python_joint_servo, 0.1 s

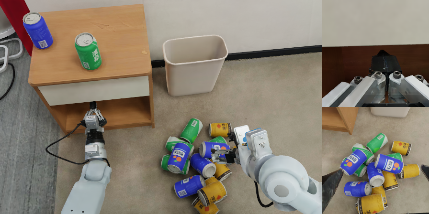R joints -79 23 26 139 95 -41 53, 393 -259 377, 62 6 -79, 13 -99 3, 101. L joints 40 -84 -3 -39 -14 -42 -14, 716 155 261, 98 -4 17, -4 -100 0, 0. Camera 86 1 1193, 50 -9 -86, -17 -98 0
right.servo_j([-1.379, 0.405, 0.448, 2.418, 1.666, -0.719, 0.920])
right.gripper.move(0.101)
left.servo_j([0.690, -1.460, -0.055, -0.673, -0.245, -0.730, -0.248])
left.gripper.move(0.000)

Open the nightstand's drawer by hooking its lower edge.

right.servo_j([-1.333, 0.305, 0.415, 2.415, 1.757, -0.671, 0.919])
left.servo_j([0.638, -1.476, -0.050, -0.602, -0.257, -0.745, -0.234])
